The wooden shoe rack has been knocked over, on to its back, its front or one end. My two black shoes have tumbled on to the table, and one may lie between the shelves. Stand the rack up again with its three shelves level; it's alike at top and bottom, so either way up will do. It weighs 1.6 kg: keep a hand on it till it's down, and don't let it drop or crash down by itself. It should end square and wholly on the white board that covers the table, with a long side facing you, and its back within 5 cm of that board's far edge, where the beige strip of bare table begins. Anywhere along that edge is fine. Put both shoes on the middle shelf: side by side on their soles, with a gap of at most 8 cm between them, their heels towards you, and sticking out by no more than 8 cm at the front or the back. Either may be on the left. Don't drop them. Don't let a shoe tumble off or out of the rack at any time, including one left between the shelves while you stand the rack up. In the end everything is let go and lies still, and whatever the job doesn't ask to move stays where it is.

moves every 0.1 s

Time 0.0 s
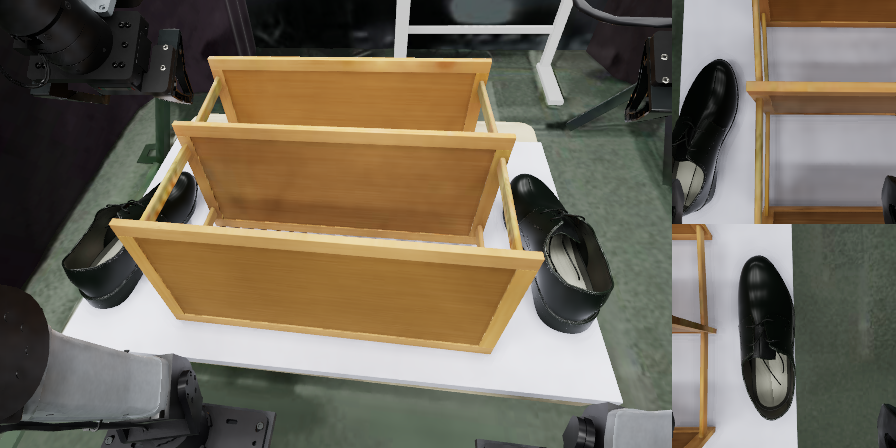C551 R580567334506588546599500487098 L441565350506587550600499490098

R497506503500494501500 L496504504498494497500
R495511506501487502500 L492507507496489495500
R490520511502477504500 L486514513492480490500
R487524515504470505500 L480518518490473486500
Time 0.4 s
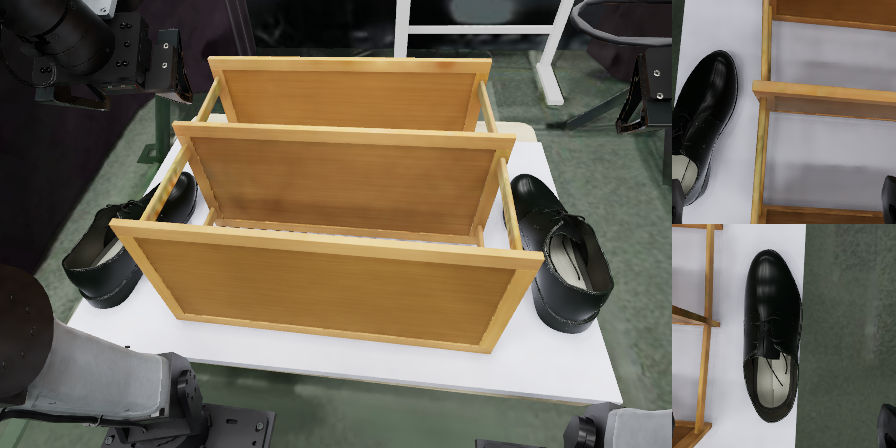C551 R579572335499589545600502498098 L438568353505589546600494501098

R482527519506463506500 L476519520489468483500
R480529522507458506500 L475519520488465481500
R478530523509456507460 L476518519488465480460
R477530522510455507460 L476519518488464479460
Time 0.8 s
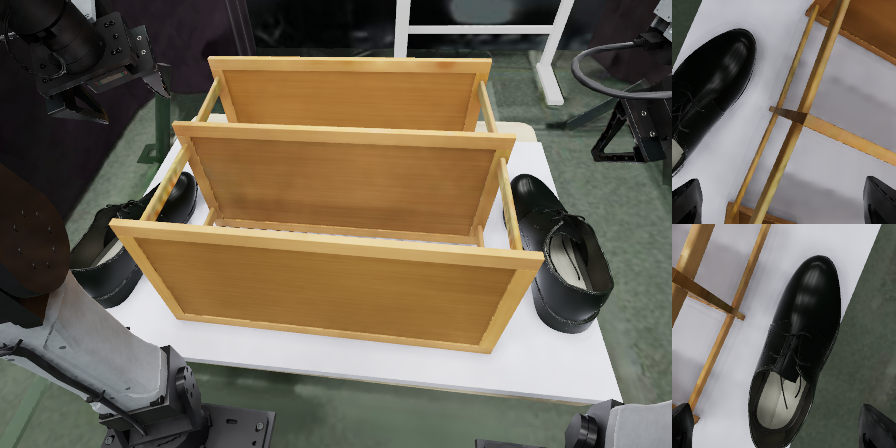C551 R575584340477587543594508534070 L429575361506593537591480535069

R476530520511455508470 L478523516486465479470
R476530519512455508491 L481525514485466478491
R476531516512456509495 L487531513483467478495
R475532514512457510500 L491537510482468478500
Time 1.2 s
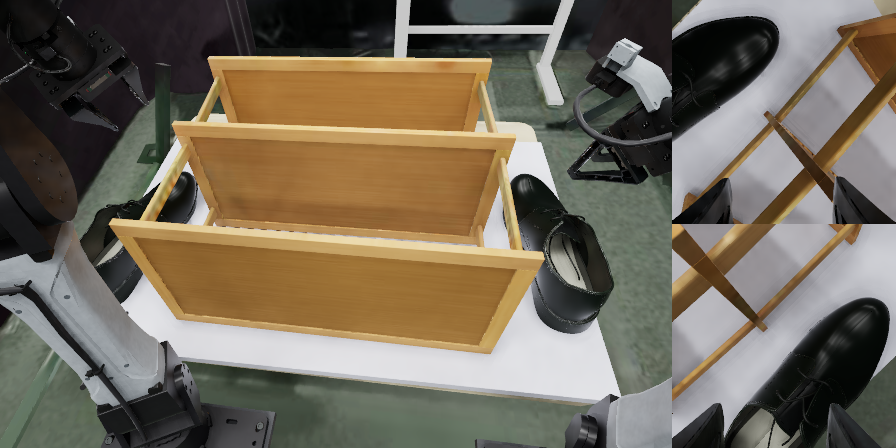C551 R571595347455582534571510569051 L422584368513595527570472566050

R473532512512458510500 L499543506479469478500
R471531511513458511500 L504547504477470479500
R468528509512460511500 L511550502476471479500
R467524509512462511500 L516552499475472479500
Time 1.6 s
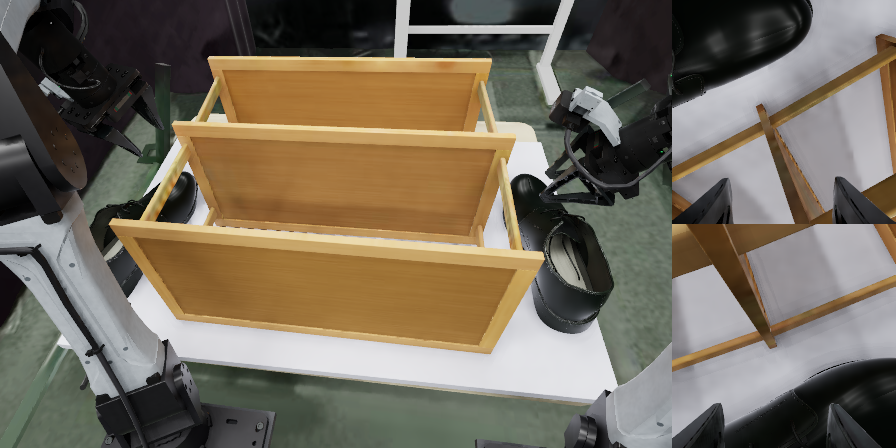C551 R565609351439576520539507592050 L422599371525596513544477587050

R470514506510469510500 L521551494474473480500
R474508504508475509500 L525552492473475481500
R481500499505484508500 L525544491476479484500
R486494496502490507500 L524536491480483486500
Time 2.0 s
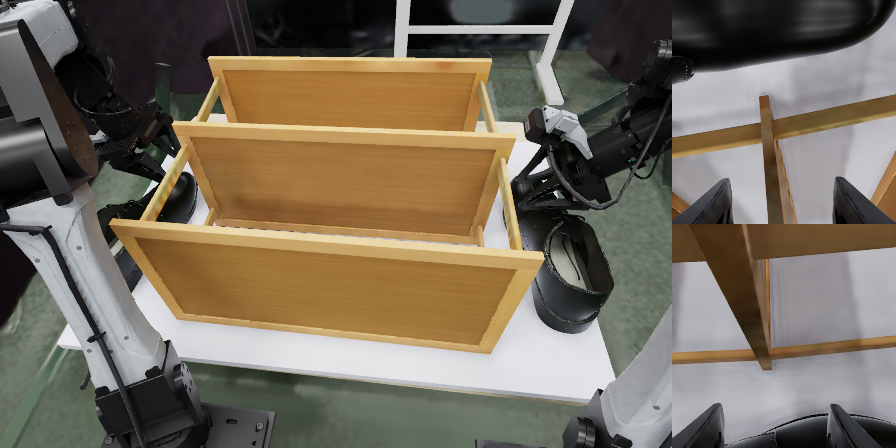C551 R560615355433573512516499599050 L426615371538592499521492598050

R489492494499495507500 L519520491486489490500
R490491494498497507500 L513509492490493493500
R490492494497499507500 L509504492493495495500
R490493494496499507500 L508503491493497495500
